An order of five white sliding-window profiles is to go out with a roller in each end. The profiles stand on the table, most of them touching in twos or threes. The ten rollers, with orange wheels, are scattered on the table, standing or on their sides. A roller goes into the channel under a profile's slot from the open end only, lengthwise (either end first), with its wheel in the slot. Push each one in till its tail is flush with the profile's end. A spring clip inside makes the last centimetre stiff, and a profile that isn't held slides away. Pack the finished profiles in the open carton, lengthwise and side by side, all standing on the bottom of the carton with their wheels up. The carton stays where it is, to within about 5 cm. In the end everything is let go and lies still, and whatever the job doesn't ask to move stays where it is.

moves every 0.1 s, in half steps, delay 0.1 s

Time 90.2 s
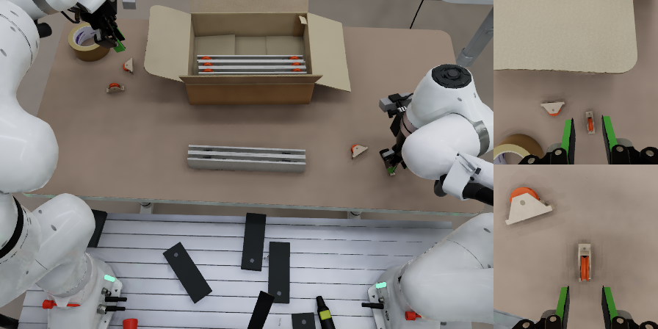C564 R592747368502600495595500530036e630635268 L416712439524597503512500401031e405624319

R499504496 L447544489501498494500
R499504496 L455546492
R498504498 L461556493501498496500
R498504498 L470562495499498494500
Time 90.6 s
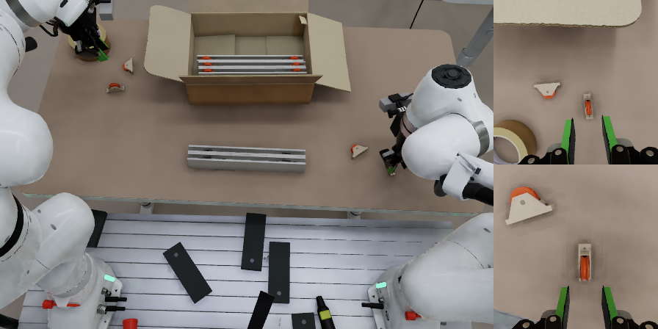C564 R592747368502600495595500530036e631635268 L406719438528596504512500401031e403624320

Re513504506 L468576495499498494500
Re513504506 L468574497501498494500
L476566496
L481558493501498496500
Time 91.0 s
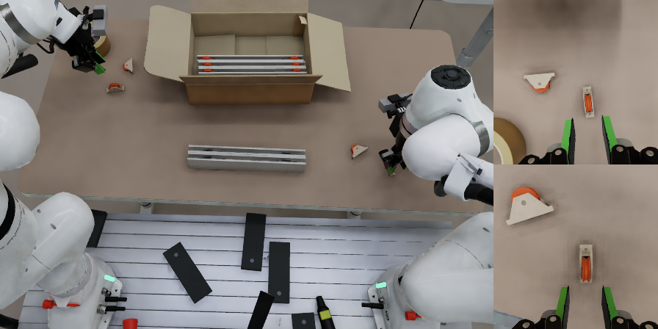C564 R592748368502600495595500530036e632636269 L400732437531595504513500401031e397624325

L485548495
L487532496
L492526497498500498500
L493526495
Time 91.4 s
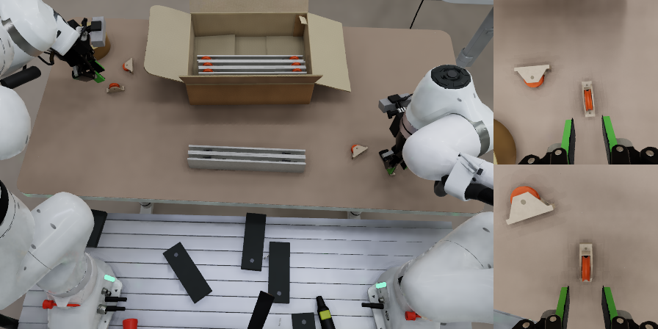C564 R592748368502600495595500530036e632636269 L398740437533594505513500401031e394625328

L492528497
L490526496500498498500
Re511504504 L495520495
Re513506504 L495522493
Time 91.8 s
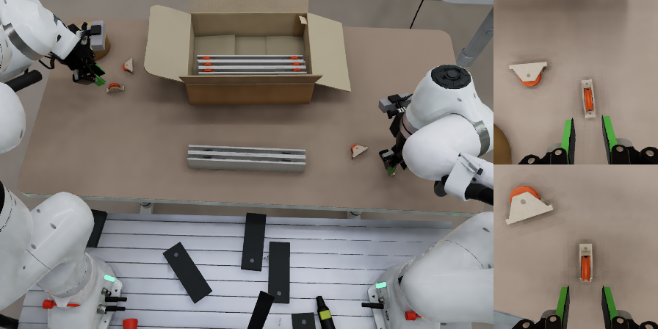C564 R592748368502600495595500530036e632636269 L397744437535594505513500401031e391626330

L495522495
L495520495
L497514495
L497508495
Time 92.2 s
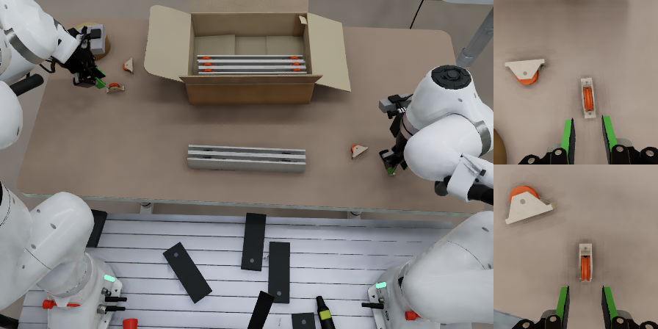C564 R592748368501600495595500530036e634636269 L397746437535593505514500401031e390626331

L497506495
L497506495
L497506493
L497506493
L497506495
L498504498
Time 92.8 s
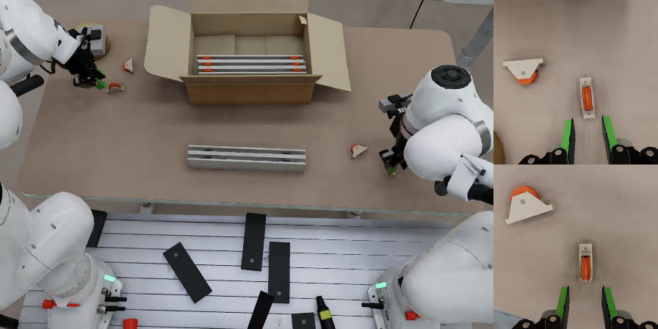C564 R592748368502600495595500530036e634636269 L397747437535593505514500401031e390626331

L498504498
L498504498
L498504498
L499504496
L498504498
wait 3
R500524500 L508524499500500498500
R502550502 L518546499501498496500
R502554502 L518548501
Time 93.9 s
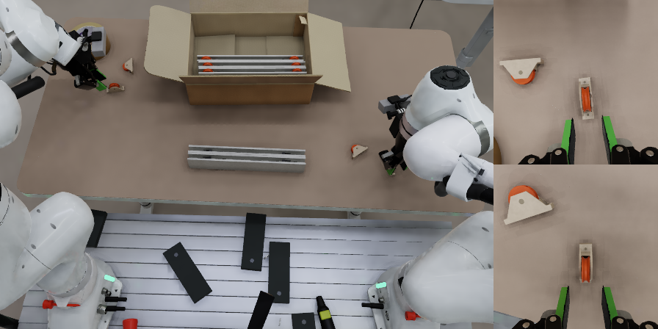C564 R592750368502600494596500530036e633636270 L397750436536593505514500401031e389626332

R500534502 L508530501
R500508502500500500464 L500506500500500500468
R500504500500500500464 L498502500500502500468
R500504500500500500467 L500502500500500500471
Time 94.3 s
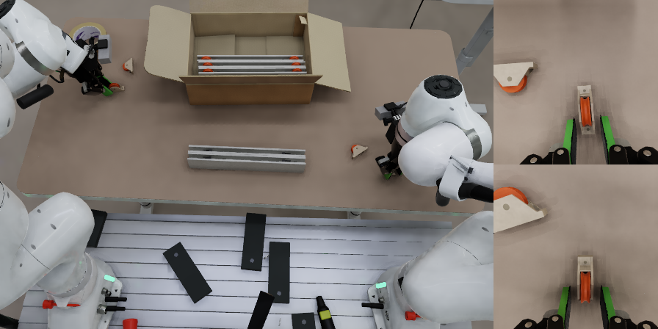C564 R592756368502600494596500530028e630633275 L399755437537593505515500401023e386628336

R500502502502500500477 L500502500500500500482
R500502502500500500486 L500502500500500500486
R500502500500500500487 L500502498500500500486
R498488500500484500487e523512494 L506482491500502500486
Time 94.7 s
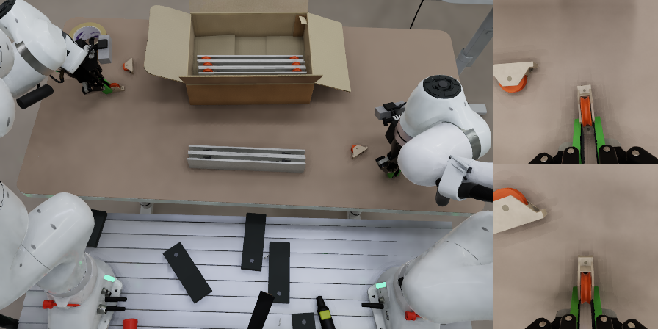C564 R592756368502600494596500530013e631633275 L399755437537593505515500401013e387627335

R496476501500468500487e535522486 L513464484500506500490
R487472504500466502490 L531462461500506500490
R483480505500472502490 L542480444500504500490
R481490505500476500490 L540498444
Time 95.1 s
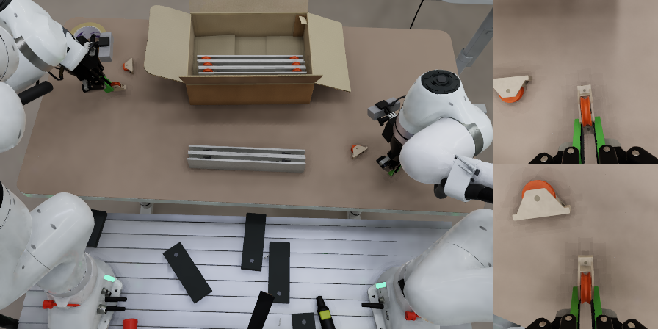C564 R590752369503600495588500548013e635635275 L403750432537593504511500401013e392626330

R472492507500478500490 L539496450500504500490
R466494510500476500490 L541494450
R460496511500476500490 L547496441500504500490
R460498511500476502490 L547496441
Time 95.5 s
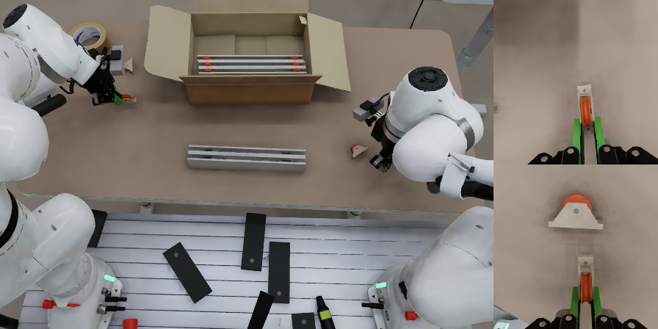C564 R584751370505600496578499563013e636634279 L411749421537593503509499400013e403624321

R461498512500476502490 L547496441500504500490
R459498513500476502490 L546496443
R457498515500476500490 L544496443500504498490
R457498513498474500490 L547496441502504498490e528508432
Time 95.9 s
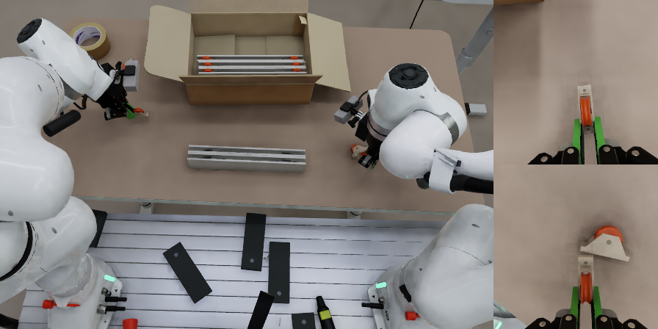C564 R576750372505600497565499576013e634632287 L421749410536593501506499400013e412625309

R461498514498476502490 L545496441502504500490e522510431
R459498513500476502490 L544496443500504500490
R459498513500476502490 L544496443
R458500511500476500490 L544496443500504498490
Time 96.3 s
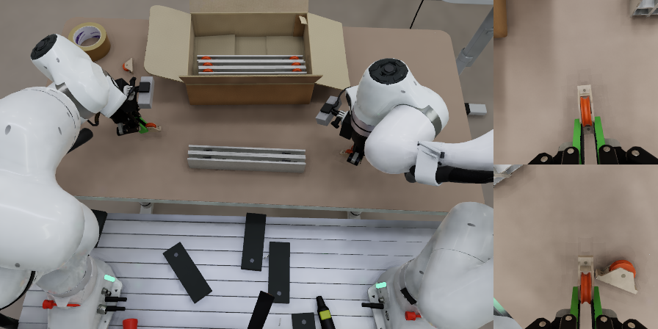C564 R568749375506600497552500585013e631630293 L429748400536593501503500400013e417626297

R459500515500476502490 L546496443
R463498514500476502490 L543496449500502500490
R470500511498480502490 L536498455500502500490
R478500508500486500490 L526500468
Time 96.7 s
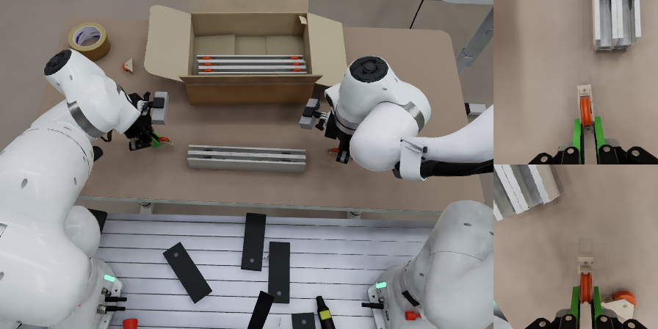C564 R559749377506600498535500594013e626628300 L439747387536593500500500400013e420631282

R478502508500484500490 L522502479500502498490
R477500506500480502490 L522502488
R479500506500482502490 L524504490500504500490
R485502506500486502490 L520504491
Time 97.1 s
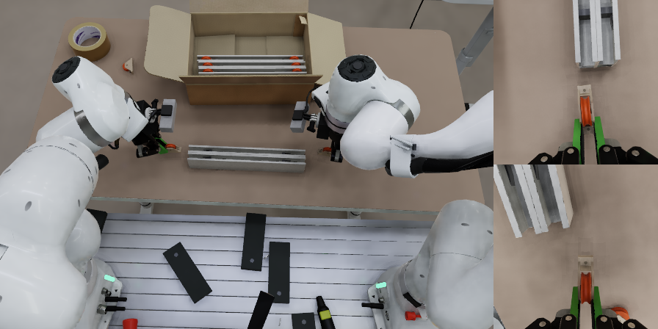C564 R554749378507600499522499597013e623627303 L444748383537593499498500400013e419632278

R489502504500490500490 L515502494
R489504502498488500490 L506500499
R487504504498484500490
R487504502500480502490
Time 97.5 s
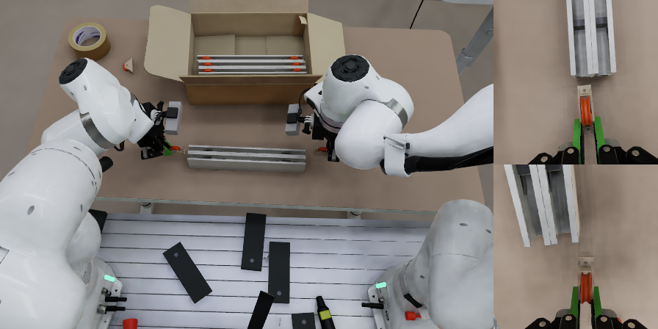C564 R552749379507600499513500599013e621626305 L446748382536593498497500400013e419633277

R487504504500482502490
R496502501500490502490
hold
hold
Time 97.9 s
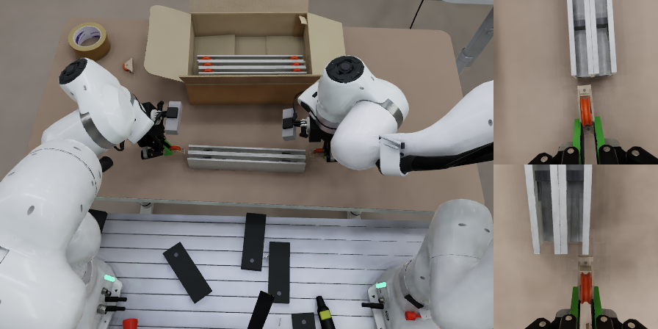C564 R549750379507600500503500600013e620626307 L447748383537593499497500400013e419633277

hold
hold
hold
hold
hold
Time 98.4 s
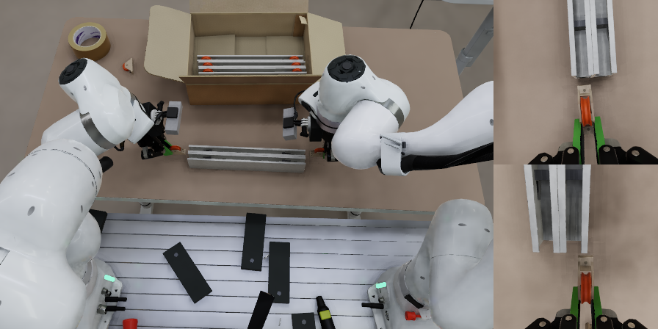C564 R550750379506600500503500600013e620626306 L447748383537593499497500400013e419633277

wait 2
R497500493500502500490 L502500500500502500490
R494500489 L504502501500506500490
R493500485500504500490 L506500503500506500490
R494498487 L505500505500506500490
R491498494 L504500503
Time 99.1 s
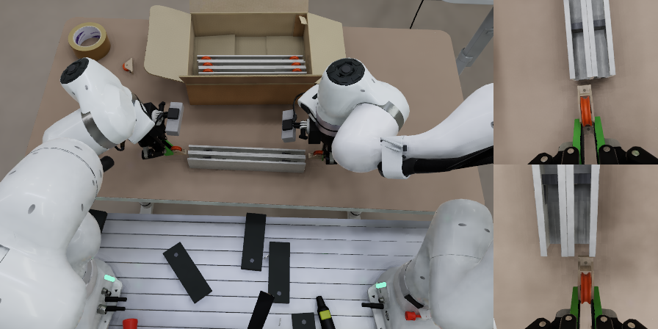C564 R549750378506600500504500600013e621626306 L447748383537593498494500400013e419633278

R488498498 L504502501
R490500500 L504502501
R490500500 L506500501
R494500501 L506500501
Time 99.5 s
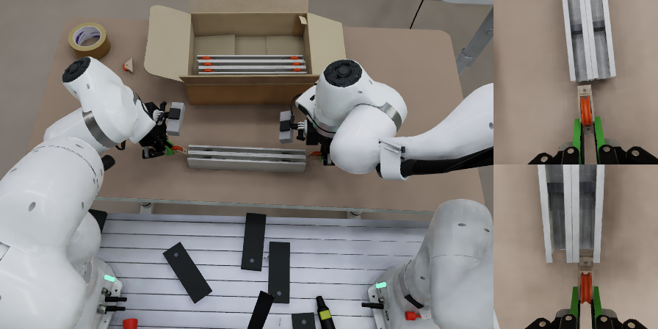C564 R547750377506600500505500600013e620626306 L448748383536593498493500400013e419632278

R494500501 L506500501
R494500501 L506500501
R492500501 L506500501
R492500501 L508500499
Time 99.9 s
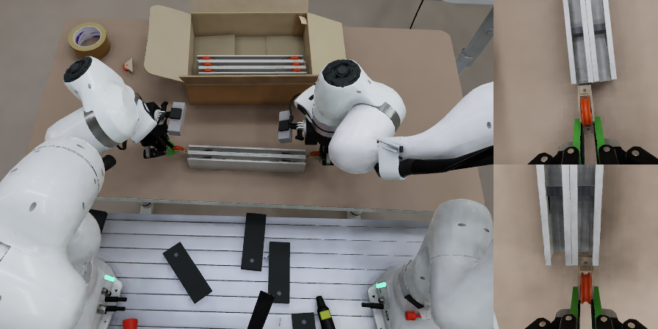C564 R547750377506600500505500600013e620626307 L449748383536593498493500400013e419632278

R490500500 L508502499
R486502500 L512502500e508502501
R484502499 L516502501e508502503
R486502502 L514502500
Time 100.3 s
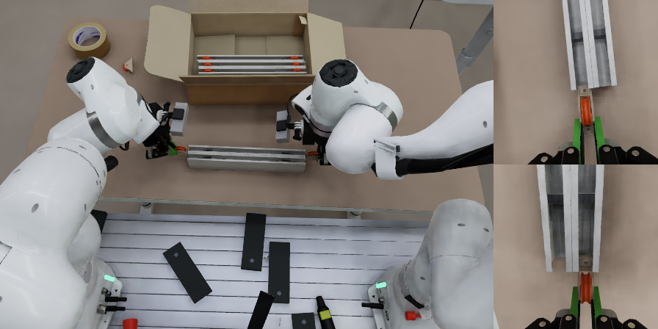C564 R545750377506600500505500600013e618626307 L450748383536593498493501400013e420632278

R487500502 L510500500
R490500500 L508502499
R486502500 L512500500
R484502501 L516500501
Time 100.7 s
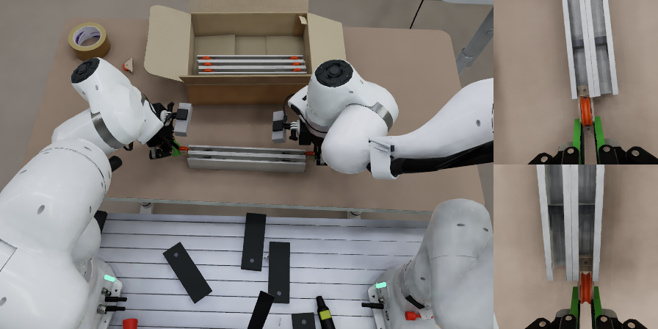C564 R543750377506600500505500600013e617625308 L452749383536593498493500400013e421633278

R482500501 L518500501
R482500501 L518502499
R482500501 L518500499
R482500501 L516500499
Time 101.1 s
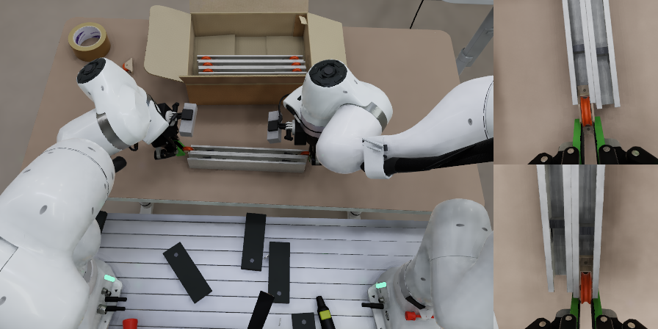C564 R540750377506600500505500600013e614625309 L455749382536593498493500400013e421633279

R488500500 L512498502
R494500499 L506498501
hold
hold
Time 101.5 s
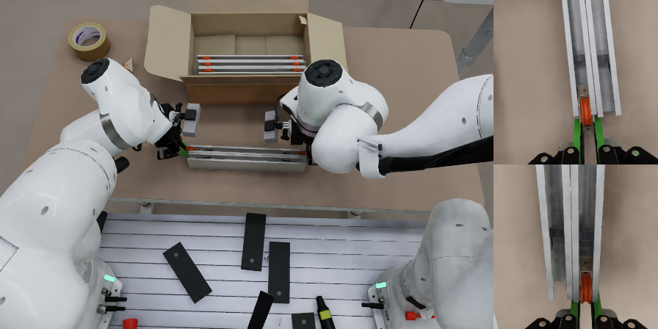C564 R539750377506600500505500600013e612625309 L456749382536593498493500400013e421633279

hold
R496500501 L504500501
R492500501 L504500501
R494500501500502500514 L504500501500500500514
R498500500500502500512 L502500500500500500511
R508502499501500506512 L494502501498500498511
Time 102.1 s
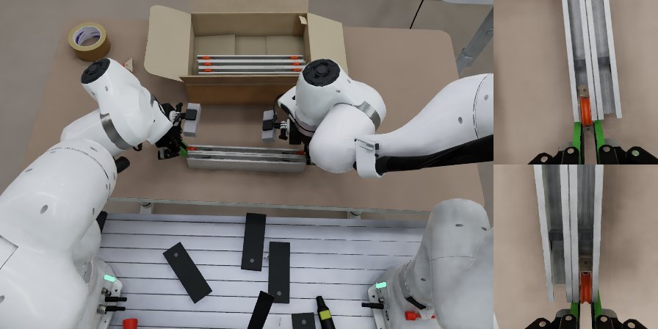C564 R538750378506600500506500600017e612625309 L457749382536593498493500400017e420632279

R516502499500500512500 L486506502499500496500
R523504498501500516500 L480508501499500492500
R521502497502500513500 L486506500499500494500
R515502496502500511500 L488506500501500494500
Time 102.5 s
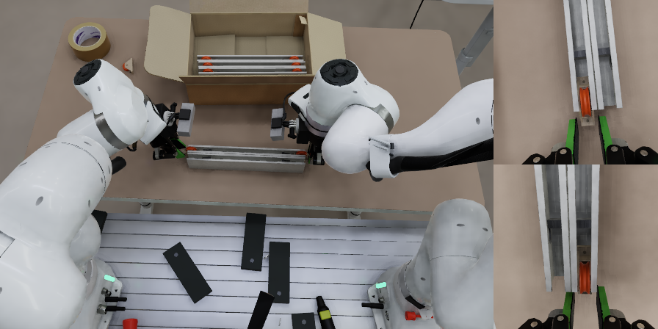C564 R540750377498600500506500600025e618626308 L454750383539592497493500400024e420631281

R516502499500500512500 L488506500499500494500
R522502500502498514500 L482508501499500494500
R521504497502498513500 L486506502
R509504495 L494502501
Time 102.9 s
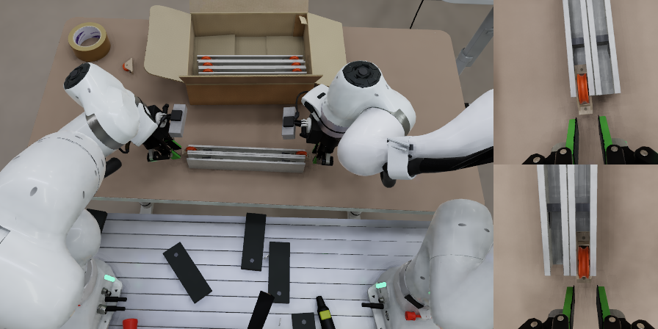C564 R544751377490599501506500600025e624628306 L451751383543590497493500400024e419631282

R502504498 L498502500
R500502502500500498482 L500502498500500498482
R500502502500500498482 L502502500500500498482
R491500503500500500485 L508502499500500498486
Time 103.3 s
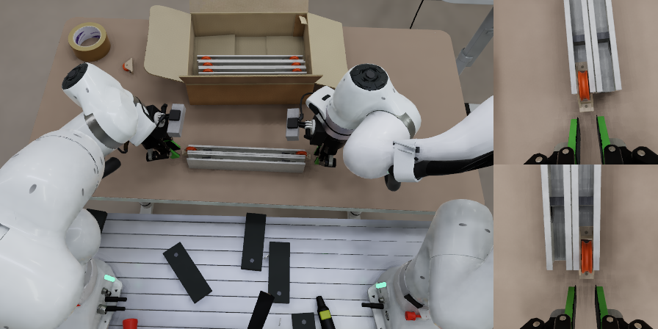C564 R544751377488599501506500600017e626628305 L451751383543590497494500400016e419630283

R484500501500500500495 L516502499
R480500501 L521502497
R480502501 L521502497
R482500501 L518502499
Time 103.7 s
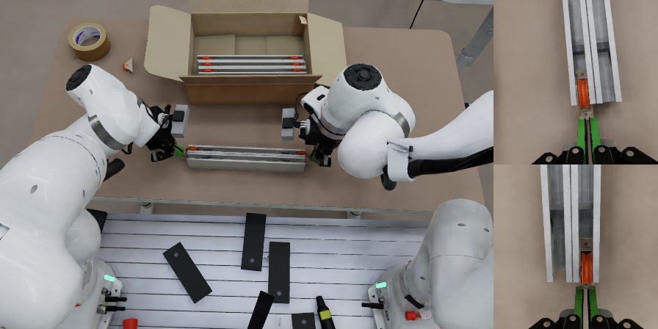C564 R541751377488599501506500600007e624627307 L454751382544590497493500400006e419630283

R486500502 L516502501
R486500502 L516502501e508502501
R484500501 L516500499e508504499
R480500501 L523500498
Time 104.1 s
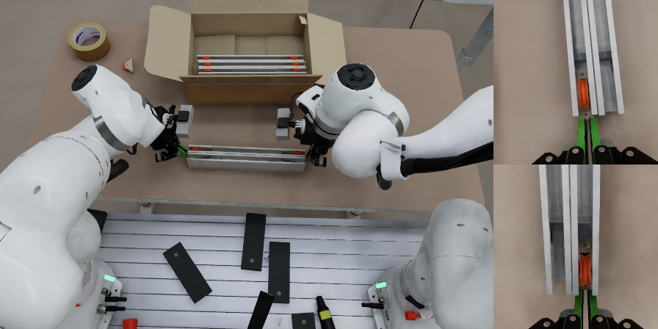C564 R539751377489599501506500600007e621627308 L456752382543590498494501400006e419630283

R484500501 L514498498
R492500501 L509498497
R492496501 L509498497
R492496501 L509498497
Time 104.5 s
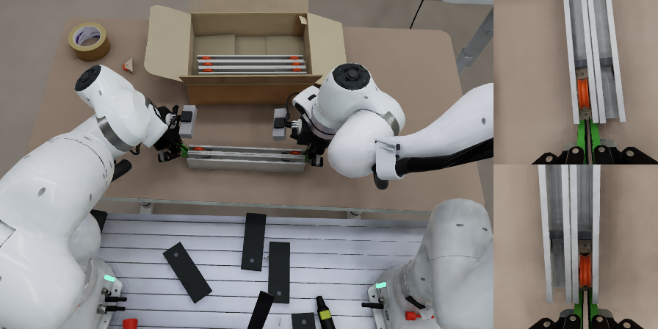C564 R537752377489599501506500600007e620627308 L457752382543590498494501400006e420631283

R492496501 L509498497
R492496501 L509498497
R492496501 L509498497
R492496501 L509498497
R492496501 L509498497
R510494500 L490494500
R529490499500502502500 L469488503
R541486497499512496540 L451484524499498496540
R543484495500518490540 L448484542499498496540
R529484495500518488540 L457486549499498494540
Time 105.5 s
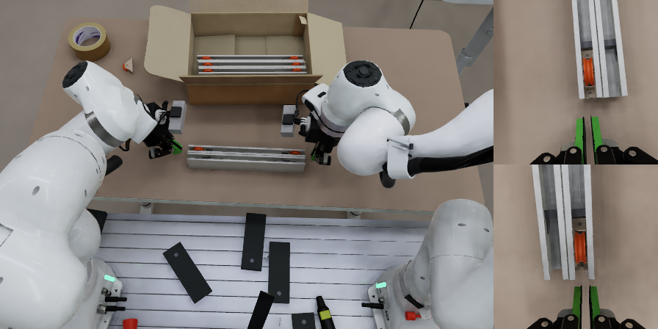C564 R543750377490600500512501599015e625628306 L451749386545589499495501400015e419630284

R532488489500518490540 L461490552497498493540
R537492484497520491538 L461496552499498494536
R538496478499520492529 L460496558499498494526
R536498480498520489520 L459496560499498494517
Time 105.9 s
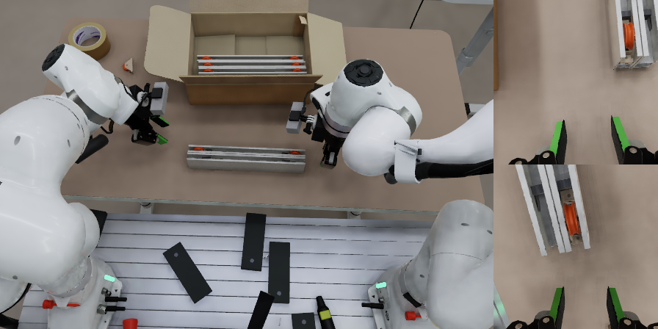C564 R549748375497600500526501596051e627628301 L442748396549587499498500400053e417627296

R537496484498520489511 L460496558499498496507
R537494488498520489500 L460498558499498496500
R536494494497520491500 L460498558501498494500
R535496496498520489500 L459498560501498494500
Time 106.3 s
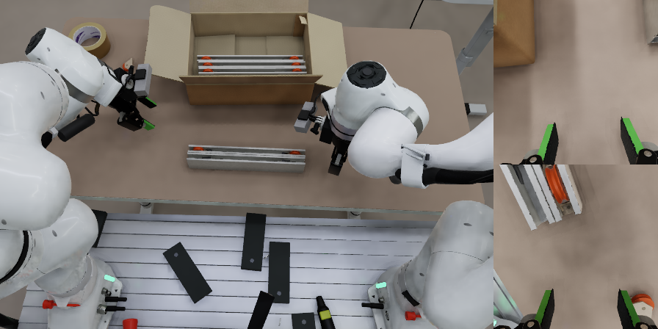C564 R556747372504600498541500591067e628629297 L434747409552585500500500400066e410624310

R534496502495520491500 L458498558499496494500
R533494510495520491500 L460496558
R532496516493520491500 L458496558499498496500
R530496517493520491500 L460496558499498494500
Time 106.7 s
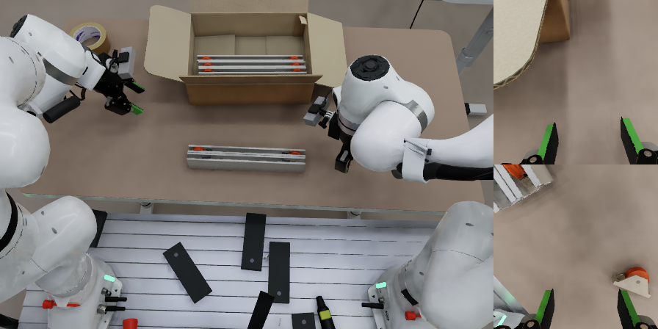C564 R563746373510599494554500584067e627628296 L425746421556583502503500400066e401624322

R527496521493520491500 L460498558501496494500
R530496527495522493500 L460498558501498494500
R530498527493522493500 L462496558501498494500
R525500522493520493500 L460496558499498494500
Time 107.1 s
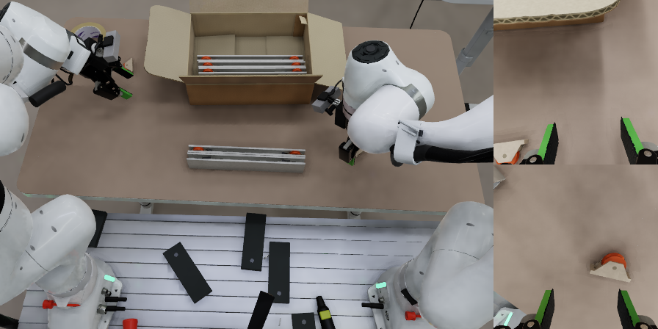C564 R569746378514598488567500575067e621626299 L417745433559581504505501400066e391626331

R517502517491520492500 L458496558499496494500
R516502515493520493500 L460494558499496496500
R512506510493518493500 L463496552499498496500
R505506505493516495500 L468498545499500496500
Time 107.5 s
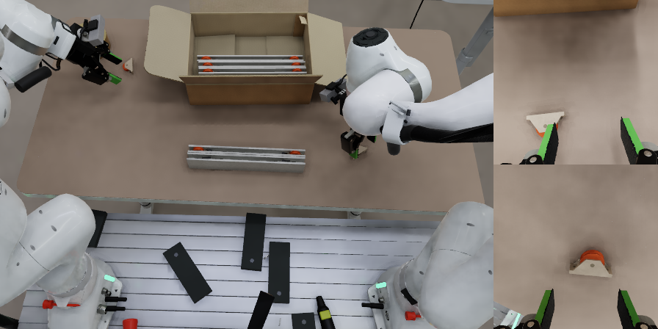C564 R572746381517597481577500564067e615625303 L409744445562578506509501400066e382630340

R502508500492514497500 L474500536499500496500
R502506502494512497500 L479500527499498496500
R502504500496508497500 L484498522e493510517
L489498514e500506512
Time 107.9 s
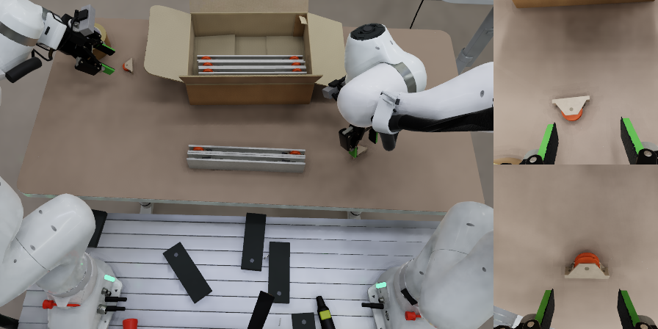C564 R573748382517595475583500556067e610624306 L403744452564576506510500400066e376633345

L496504511500500498500
L494510509
L490512510501498496500
L492508513
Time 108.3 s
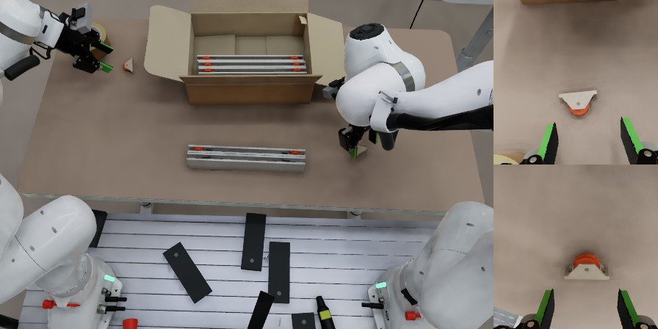C564 R573748382517595475583500556067e609624307 L402745454565576507511500401066e376635347

L494508511501498496500
L492508509
L495506505
hold
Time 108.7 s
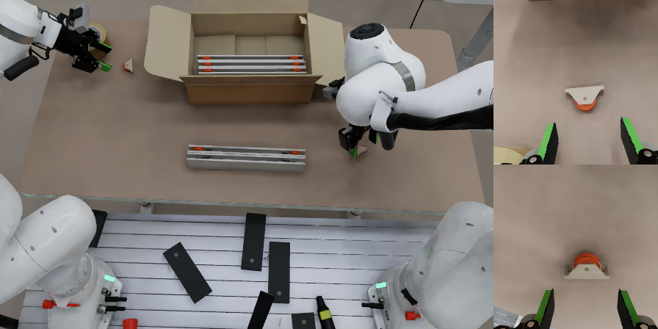C564 R573748382517595474583500556067e609624307 L401747456567574508512500401066e374636349

hold
hold
R499526508 L518510503
R496554513 L536518504
R496556511 L550524506
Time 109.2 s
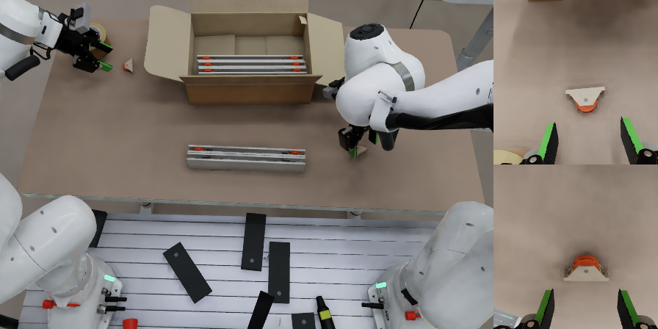C564 R573749382517595474583500556067e609624307 L401747456567574508511500401066e374637349

R495534505 L548522506
R498504502500502502460 L541520507
R502502500500502502460 L543522507
R500502500500500500460 L526522504
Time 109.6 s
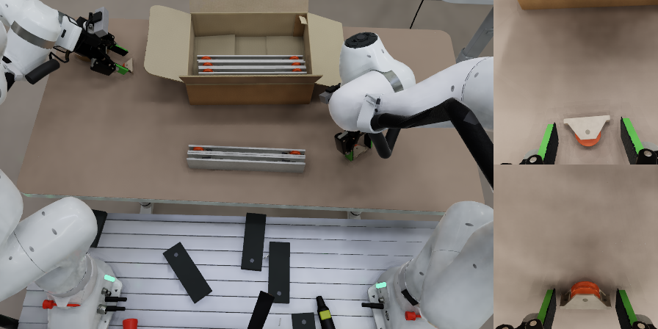C564 R572756383517595474584500555058e601624312 L412752457566574507511500401066e375638352

R498502500500498500460 L508520501
R500504500500500500460 L496510499500500498460
R500504500500500500460 L498504502500500498460
R502494502509488506460 L502500502500500500460
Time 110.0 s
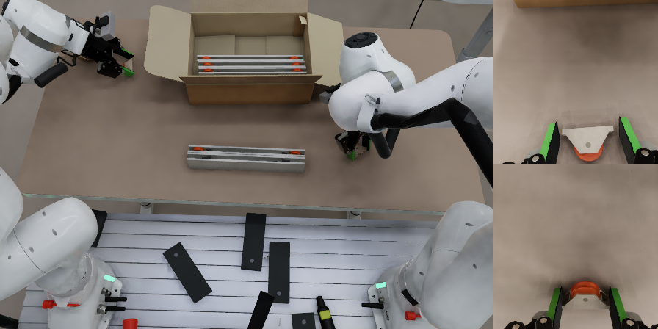C564 R572756383517595474583500555050e603624311 L414755457567574508511500401057e375639354

R502482502516474511490 L502500502500500500460
R506478501520470516490 L502502500500500500460
R512482500517472517490 L500502500500500500460
R513494508517470517490 L498478500499504508460
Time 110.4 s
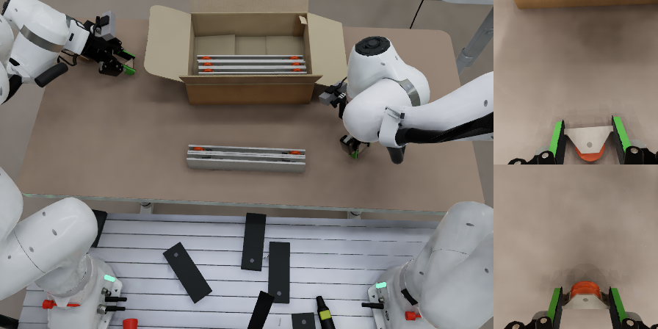C564 R572753384514598485575500567050e613624306 L415755457567574508511500401050e375639354

R511496506517470517490 L498452498499508518490
R515500507517470519490 L498440489498512524490
R517500509515470521490 L498452477496512524490
R517502509513472520490 L492480462496512526490
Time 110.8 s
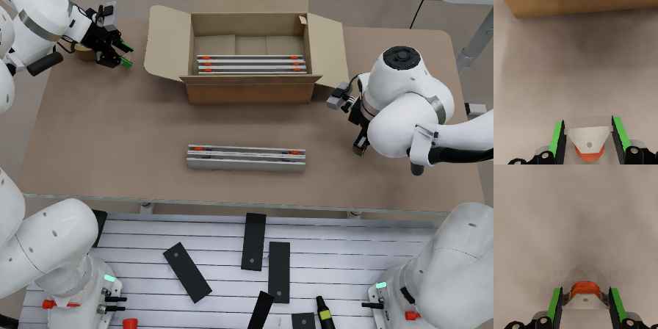C564 R574752385503600498558500581050e625627297 L415747457559581504506501400050e380636350

R515502509513472520490 L492488454499514530490
R515500509510470522490 L496492440500516535490
R515500507510470524490 L495498436502516535490
R517498509508470524490 L491504434502514535490
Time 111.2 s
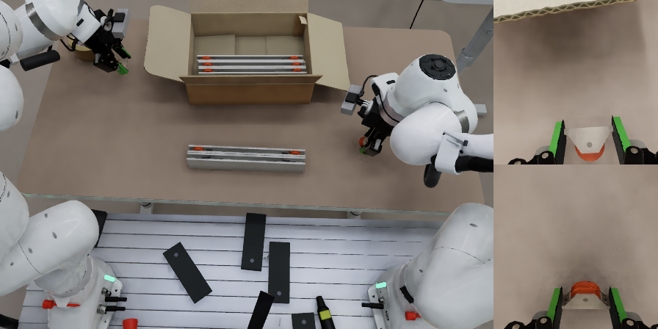C564 R577752387484599506537500593050e637633291 L413743447538592497493500400050e388630341

R513500508508470522490e549534488 L491504434504514535490
R513502508506470523490 L493502434506516536490
R512498510504472525490 L493502436506516534490
R512496510502470525490 L491502436508516534490
